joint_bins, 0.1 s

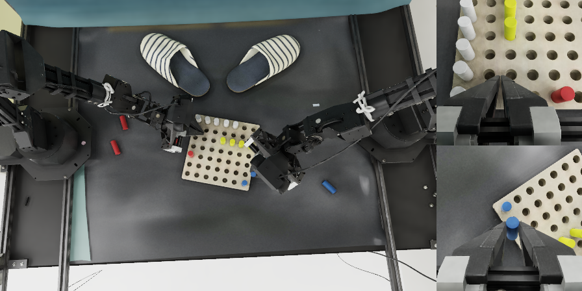R joints 12 0 37 27 21 -56, -118 -72 102, -28 49 -83, 73 67 16, 12. L joints 10 13 51 42 -26 -22, 10 66 29, -17 -72 -67, -97 23 0, 0. Camera -219 23 875, 22 -1 -98, -5 -100 0

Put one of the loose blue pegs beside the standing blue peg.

137 132 132 144 98 139 0 128 129 128 127 128 129 0
